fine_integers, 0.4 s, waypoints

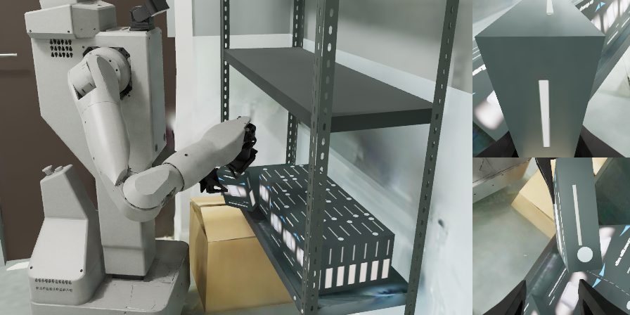R 422 -33 228, -12 47 -87, 52 78 35, 44. L 365 79 123, 91 -37 -18, -41 -85 -34, 37. Camera 599 -1686 889, -11 93 -34, 99 11 0
42160,-3336,22809,-7354,-27296,-6404,4356,36529,7864,12309,22386,-8628,19970,3663

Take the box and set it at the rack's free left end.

44276,-5364,23478,-8539,-27290,-7035,4373,32902,17937,12006,24724,-3841,21276,2166
